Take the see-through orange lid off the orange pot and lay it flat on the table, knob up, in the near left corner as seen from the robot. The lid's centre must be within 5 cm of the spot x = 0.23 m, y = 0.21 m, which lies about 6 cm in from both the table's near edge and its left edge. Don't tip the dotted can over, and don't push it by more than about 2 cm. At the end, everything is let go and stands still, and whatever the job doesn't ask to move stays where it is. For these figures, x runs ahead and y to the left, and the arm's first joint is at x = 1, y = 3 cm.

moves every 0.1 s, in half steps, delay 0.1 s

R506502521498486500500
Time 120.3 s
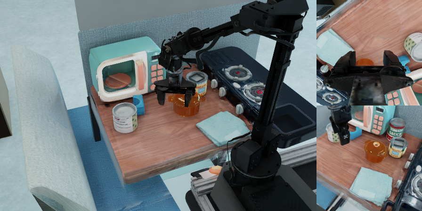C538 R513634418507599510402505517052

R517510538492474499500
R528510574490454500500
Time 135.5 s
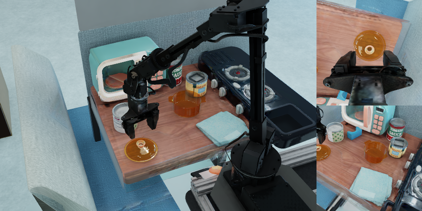C538 R491644402501600501417501445051

hold
hold
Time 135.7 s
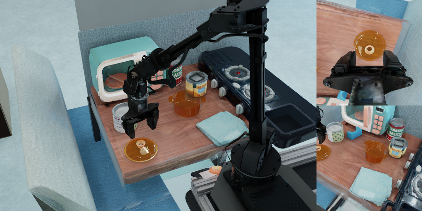C538 R491644402501600501417501445051

hold
hold
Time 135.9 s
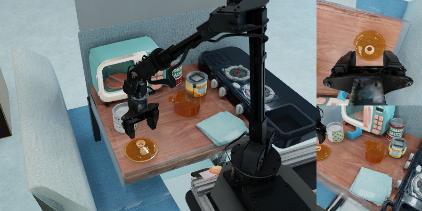C538 R491644402501600501417501445051

hold
hold
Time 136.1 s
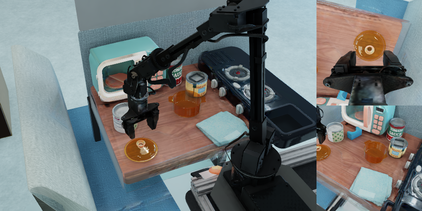C538 R491644402501600501417501445051

hold
hold
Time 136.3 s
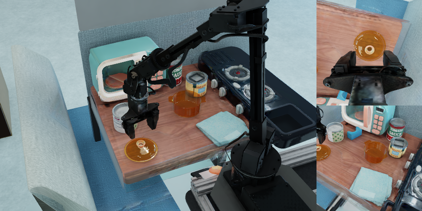C538 R491644402501600501417501445051

hold
hold
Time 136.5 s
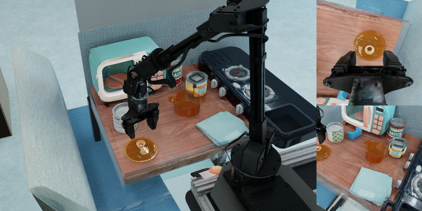C538 R491644402501600501417501445051

done
